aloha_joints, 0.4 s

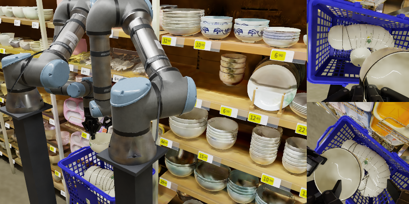R joints -29 -146 -121 14 97 24, 348 114 -217, 2 30 -96, 62 -76 -22, 86. L joints -71 -149 -142 8 84 13, 302 241 -259, -18 -18 -97, 13 -98 15, 4. Camera -569 -807 485, 75 55 -38, 59 -80 0
[-1.234, -2.594, -2.476, 0.135, 1.467, 0.229, 0.05, -0.510, -2.556, -2.121, 0.238, 1.699, 0.413, 0.98]

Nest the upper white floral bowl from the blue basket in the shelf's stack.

[-1.234, -2.594, -2.476, 0.135, 1.467, 0.229, 0.00, -0.513, -2.552, -2.128, 0.251, 1.703, 0.424, 1.00]
